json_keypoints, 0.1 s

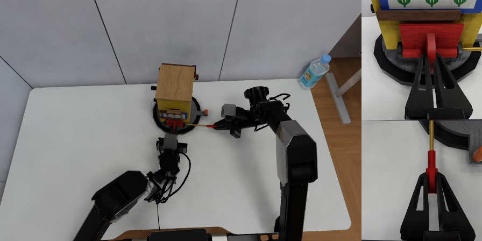R 428 -159 53, 10 78 -62, 99 -14 -1, 13. L 424 1 49, 98 -14 -11, -14 -99 0, 8. Camera 72 -12 879, 42 -1 -91, -5 -100 -1
{"right": {"points": [416.0, -252.5, 127.0, 412.2, -156.7, 53.0, 444.8, -161.3, 52.7]}, "left": {"points": [306.2, 18.3, 62.7, 422.2, -12.5, 49.4, 426.2, 15.0, 49.5]}}

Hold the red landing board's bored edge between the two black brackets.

{"right": {"points": [414.6, -252.8, 126.3, 417.1, -157.9, 52.2, 436.9, -160.7, 52.1]}, "left": {"points": [306.0, 18.8, 62.6, 422.6, -7.9, 49.2, 425.5, 11.9, 49.2]}}
